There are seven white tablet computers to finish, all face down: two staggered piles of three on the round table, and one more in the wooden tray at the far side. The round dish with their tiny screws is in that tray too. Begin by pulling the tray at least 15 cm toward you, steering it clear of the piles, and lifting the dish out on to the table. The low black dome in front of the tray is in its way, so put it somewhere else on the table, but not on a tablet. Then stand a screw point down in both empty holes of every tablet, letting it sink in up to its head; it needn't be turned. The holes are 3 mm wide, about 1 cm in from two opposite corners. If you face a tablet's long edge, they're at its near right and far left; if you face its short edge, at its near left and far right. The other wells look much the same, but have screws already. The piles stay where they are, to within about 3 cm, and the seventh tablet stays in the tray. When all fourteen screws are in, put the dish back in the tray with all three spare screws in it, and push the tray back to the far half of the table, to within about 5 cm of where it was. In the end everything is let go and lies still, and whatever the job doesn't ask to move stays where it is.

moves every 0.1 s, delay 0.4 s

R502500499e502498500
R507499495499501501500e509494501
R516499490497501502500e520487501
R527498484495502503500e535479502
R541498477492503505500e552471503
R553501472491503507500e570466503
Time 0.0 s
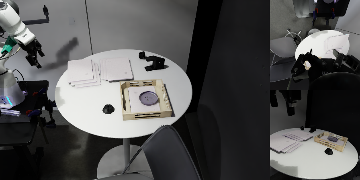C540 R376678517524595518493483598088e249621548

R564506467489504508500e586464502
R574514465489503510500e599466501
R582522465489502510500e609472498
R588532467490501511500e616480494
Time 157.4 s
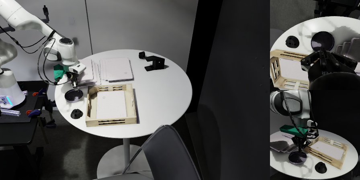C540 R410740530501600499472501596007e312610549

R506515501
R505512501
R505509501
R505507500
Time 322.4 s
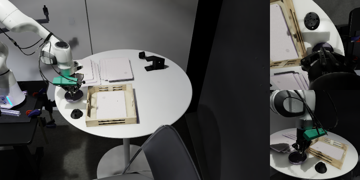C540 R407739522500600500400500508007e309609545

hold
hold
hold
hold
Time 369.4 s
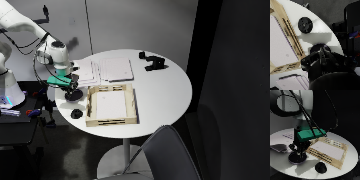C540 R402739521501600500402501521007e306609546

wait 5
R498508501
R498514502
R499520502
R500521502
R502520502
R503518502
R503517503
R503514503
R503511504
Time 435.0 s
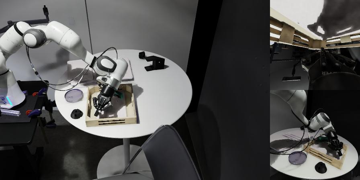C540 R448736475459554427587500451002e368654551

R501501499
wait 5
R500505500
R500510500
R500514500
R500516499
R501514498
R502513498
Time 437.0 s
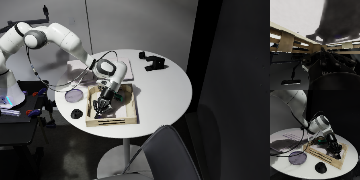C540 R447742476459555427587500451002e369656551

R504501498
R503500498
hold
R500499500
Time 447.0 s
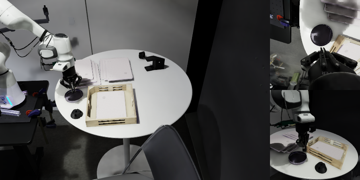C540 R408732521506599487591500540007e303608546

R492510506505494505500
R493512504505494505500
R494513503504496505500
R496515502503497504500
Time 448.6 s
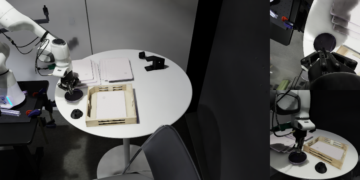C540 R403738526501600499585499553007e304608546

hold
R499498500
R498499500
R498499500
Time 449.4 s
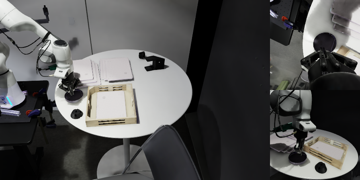C540 R404739525500600500585500553007e307609546

R499514501
R499519501
R500520500
R501520500
R502518499
R502517499
R502514500
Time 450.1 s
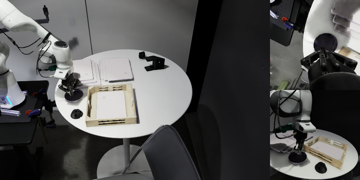C540 R403741526498600501585501553007e308609546

R502510500
R502507500
R502505500499499497500
R502504500499499497500
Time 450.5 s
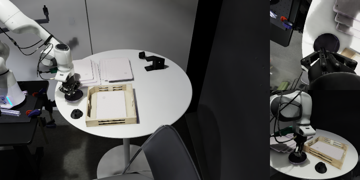C540 R403745525498600501585502553007e311610546

R502504500
R500504500
R500504500
R500502499
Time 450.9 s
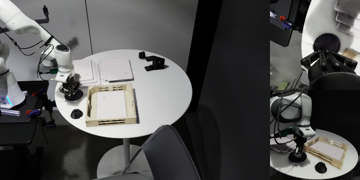C540 R403746525498600500584502554007e312610546

R500501499
R500501499
hold
hold
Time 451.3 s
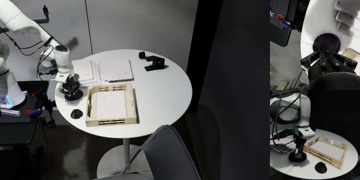C540 R403747526500600500584500554007e312610546

R500501500
hold
R500501500
hold
R500501500
R500501500
R500501500
R500501500
R500502500
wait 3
R500501501
hold
R500501501
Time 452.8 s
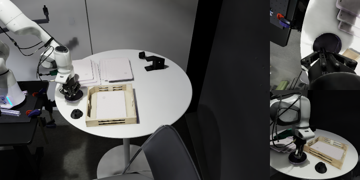C540 R403748525500600499584500554007e313610546

hold
R500502500
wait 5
R500501500500501500494
R500501500500501500494
R500501500500500500495
hold
hold
hold
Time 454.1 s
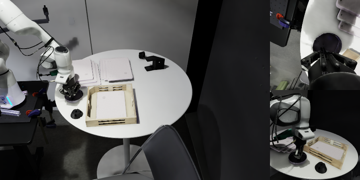C540 R403749525500600500584500554004e314610546

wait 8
R499500500
R499499500
R499493500499501500498
R499488500498502499498
R501480507495504497498
R503471513492506496498
R507469528489508494498
R509469540488509492498
R506474537490508493498
R506478539490509493498
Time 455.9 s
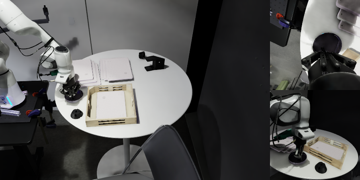C540 R404748525501600498585501553002e313610547

R507481537489510493498
R508482533489509493498
R509482536488509493498
R511481537487510494498
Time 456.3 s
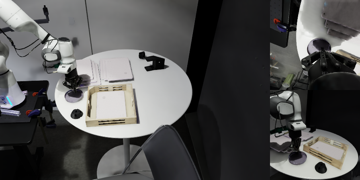C540 R407743536505599487587502548002e309609548

R512480532487510494498
R515480533487510495498
R518481534486511495498
R518483530486511495498
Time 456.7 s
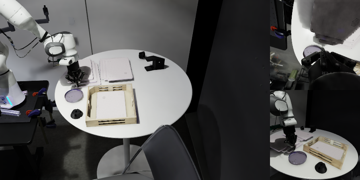C540 R409742549510597478590500543002e309609551

R520484533485511495498
R521484535485511494498
R522483532485510494498
R523483534485510494498
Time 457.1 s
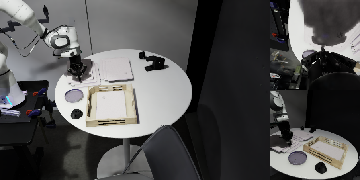C540 R410739561512594469593501537002e310609555

R524482535484510494498
R524482532485510494498
R525481535485510494498
R526481537484511494498
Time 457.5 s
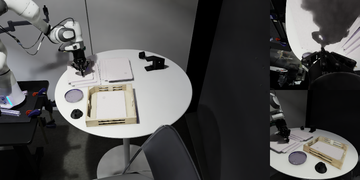C540 R413738573512590458595502530002e316611560

R526481534485510494498
R527481537485510494498
R527480539484511494498
R526480536485510493498
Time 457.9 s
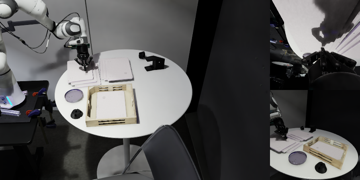C540 R416737585510584447597503524002e324615566

R527479539484510493498
R527479541484510493498
R526478539485510494498
R525481536485511494498
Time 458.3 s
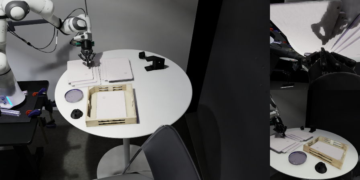C540 R419736597507577437598504517002e333622575

R524484530486511494498
R523486524487510494498
R521486519489509493498
R518487513490508493498
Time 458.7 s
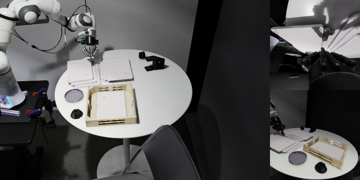C540 R422735609504569427599505511002e341633586

R515486508491507493498
R513485505492506494498
R512485504493506494498
R511485502494505494498
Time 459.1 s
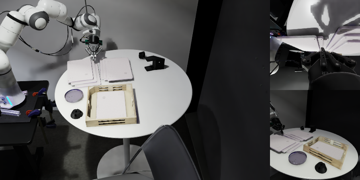C540 R425737616500561421600506505002e347646595

R510485501495505494498
R509483499496504494498
R508480498496504494498
R507477498496503493498
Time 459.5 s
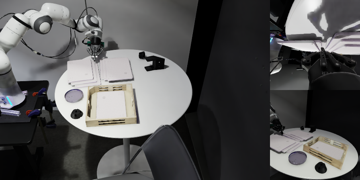C540 R427740619498557418600506501002e349654600

R507476498496503493498
R507475498497503493498
R507475498497503494498
R505479499497503495498
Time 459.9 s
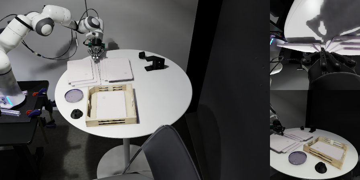C540 R427742619497557418600506500002e350658601

R503485499498502497498
R501493499
hold
R500502499
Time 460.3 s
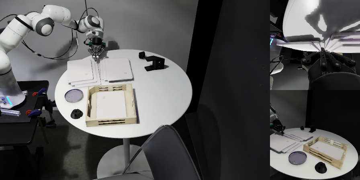C540 R428739619498555417600502499002e350658601

R500502499
R500502499
hold
hold
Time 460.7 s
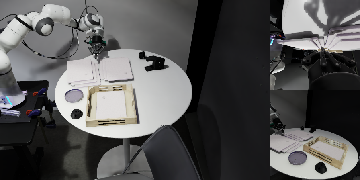C540 R429736619498554416600500497002e350658601

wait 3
R500505500
R500510500
R500514500
R500517500
R501515501
R502514502
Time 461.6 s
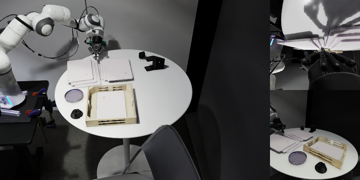C540 R429736619498554416600500497002e350659602

R503513503
R503513503
R503511503502499498498
R503509503502499498498
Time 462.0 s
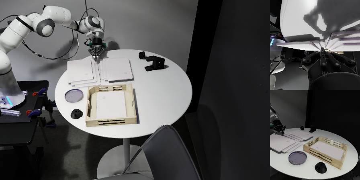C540 R428740618497552415600501497002e350660602

R503506503
R503505502
R503504502
R502503501
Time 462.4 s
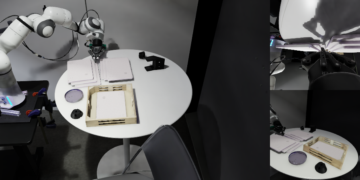C540 R428742618497552415600501497002e351661602

R501502500
R500502499
hold
hold
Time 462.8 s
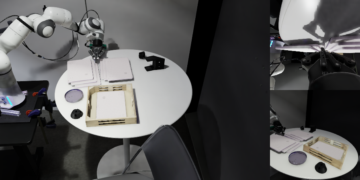C540 R429743619498553416600500498002e351662602

R499500499
hold
R500500500
hold
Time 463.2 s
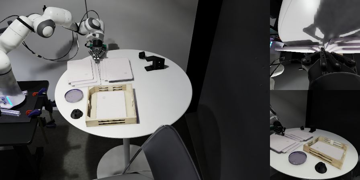C540 R429744619498554416600500498002e351662602

hold
hold
R500500500
R500500501
R500501501
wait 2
R500502501
R500502501
R499502501
R499502501
R499503501
R499503501
R499503501
R499503501
R499503501
R499503501
R499503501
R500503501
R500503501
R500503501
R500503501
R500502501
R500499501e500501500
R500492501e499497499
R500488501e499495499
R500488500e499495499
R500488500
R500488500
R500488500
R500488499
R500489499
R499490498
R499492498
R499495498
R499499498
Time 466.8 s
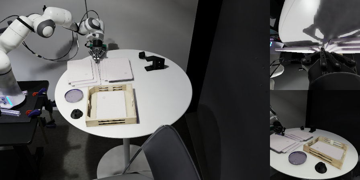C540 R429744619499554416600499498002e350662602

hold
R499502499
R499502499
R499502499
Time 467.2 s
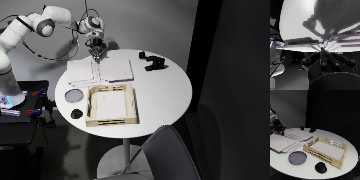C540 R429741619499554416600499497002e350661602

R500502499
hold
hold
hold
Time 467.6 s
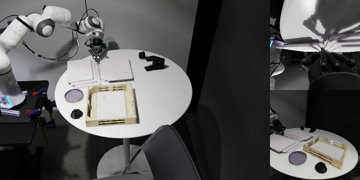C540 R429741619498554416600499498002e350661602

R501504499
R501507499
R501508499
R501508500
R502507501
R503506502
R503505502
R503505503
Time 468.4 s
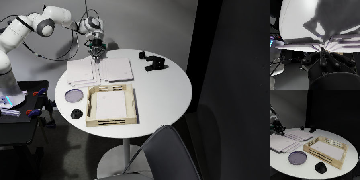C540 R428742618498553415600500498002e350661602

R503505502
R503505502
R503505502
R502504502
R502503502
R501502502
R501501502
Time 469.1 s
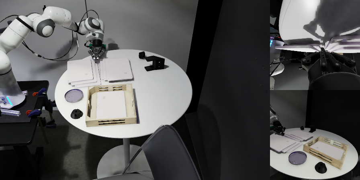C540 R428743618498553415600501498002e350661602

hold
hold
R501500502
R501501501
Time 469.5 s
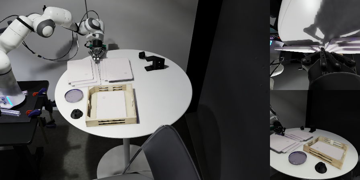C540 R429744618498554416600501499002e351661602

hold
hold
R499501500
hold
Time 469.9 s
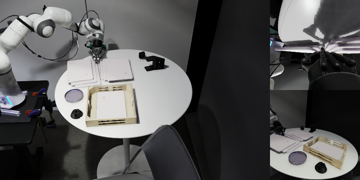C540 R429744619498554416600500498002e351661602

R499501500
hold
hold
R499501500
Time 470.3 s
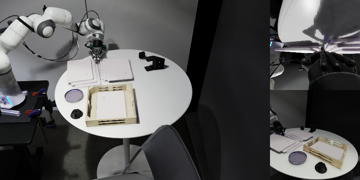C540 R429745619498554416600500498002e351662602

R499501500
R500501500
R500501500
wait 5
R500500500500500500514
R500500500500500500505
hold
R499500500500500500495
hold
hold
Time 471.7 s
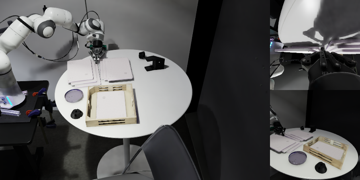C540 R429745619498554416600500498008e351662602

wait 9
R500491504e499501502
R500473511e497501504
R500464514e496501505
R500467512e496501505
R501476508
R501486503
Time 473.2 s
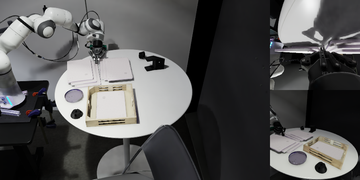C540 R429745619498554416600499498007e351662603

R501492499499499503500
R501493498499499503500
R501493498499499503500
R502494499
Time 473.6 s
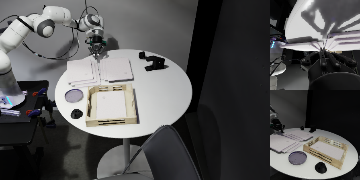C540 R429738623499555416600497497007e350662604

R502496500
R502498500
hold
hold
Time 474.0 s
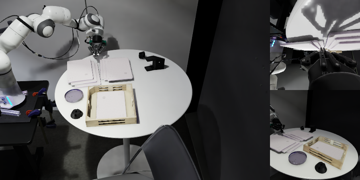C540 R429737623498554416600499497007e350662604

R501502500
R501502500
hold
hold
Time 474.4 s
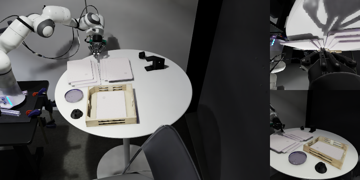C540 R429736623498554416600500498007e350662604

hold
hold
hold
hold
hold
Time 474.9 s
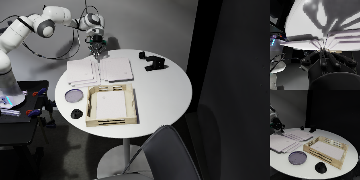C540 R429736622498554416600500498007e350663604

hold
R497500493502499500518
R495500487504498500518
R490499473508496500515
R485498460512494500506
R481495458512495500500
R473493453514495500500
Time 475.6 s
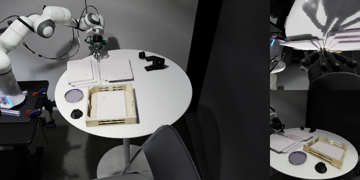C540 R429736622498554416600500498014e350662603

R467494452515494500500
R464497454515494500500
R461498451516494500500
R460499450517494501500
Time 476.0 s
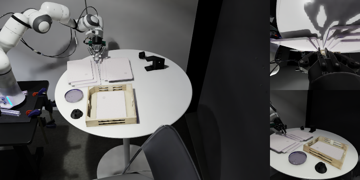C540 R431737615502559419600501504025e348650596

R461499453516494501500
R460498452516493502500
R459498452517493502500
R461499456516493503500
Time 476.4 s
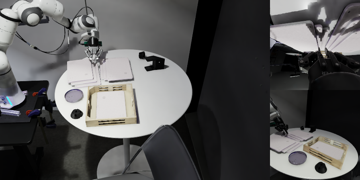C540 R428735603507568427600500510025e342633584

R461499454517494503500
R461499454517494503500
R463500457516494503500
R463499456516494502500
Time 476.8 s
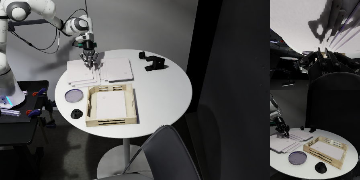C540 R423735590511576436599501517025e333621573

R463499456517494503500
R464499460516494502500
R465499459516494502500
R465499459517494502500
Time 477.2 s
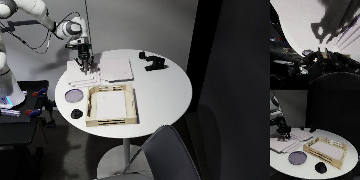C540 R418734577511584446597502524025e322614564

R466500462516494503500
R466500461516494503500
R467500461516494502500
R469500465515495502500
